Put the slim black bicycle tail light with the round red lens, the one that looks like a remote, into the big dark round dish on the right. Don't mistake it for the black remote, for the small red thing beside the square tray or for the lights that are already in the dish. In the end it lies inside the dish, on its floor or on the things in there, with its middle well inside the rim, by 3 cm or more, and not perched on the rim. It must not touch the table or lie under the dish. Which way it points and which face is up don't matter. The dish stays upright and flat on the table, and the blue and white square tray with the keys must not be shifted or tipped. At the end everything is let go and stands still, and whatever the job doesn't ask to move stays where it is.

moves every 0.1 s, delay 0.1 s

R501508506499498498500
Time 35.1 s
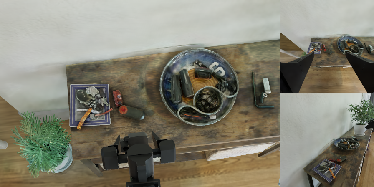C573 R500764302489563577599502512086

R502516511497495497500
R503527519494490494493
R504532524492486491493
R504538527490481489500
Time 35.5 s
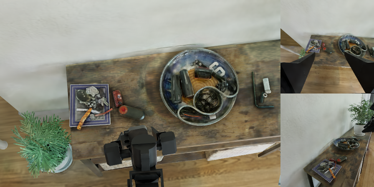C573 R501772308486569571598497522079

R503539527489477489500
R502540526488474489492
R502539525487473490493
R502538524488472492500
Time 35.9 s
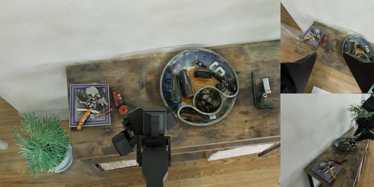C573 R502788318476582553584490553071

R501539523488471493500
R500541523490471495492
R499542523490471496492
R496541521492474498500
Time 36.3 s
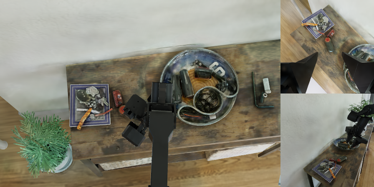C573 R503805327467590527555495584065

R496540518494478499500
R495534513496484500500
R494529510498488500500
R494520506499494500500
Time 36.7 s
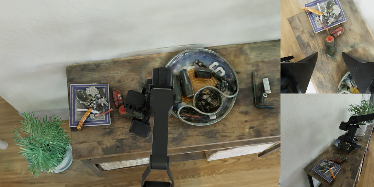C573 R501820333462592509529502596066

R496515503
R498506502
R499502501
hold
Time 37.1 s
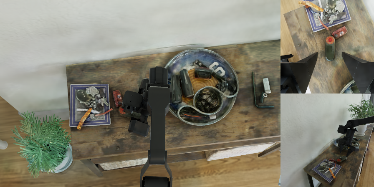C573 R499825334462592507525503597066

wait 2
R499508502
R497516503
R495522504
R493525503
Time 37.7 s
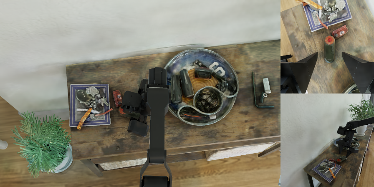C573 R498829335462592508525502597066

R494520503
R495516502
R496510502
R497507501
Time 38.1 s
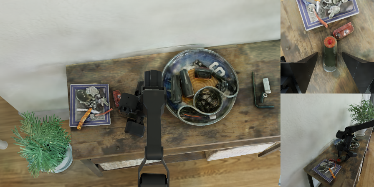C573 R496837336462592508525502597066

R499503500500499499460
R500502500500499499460
R500500500500500500460
R500500501500500500466
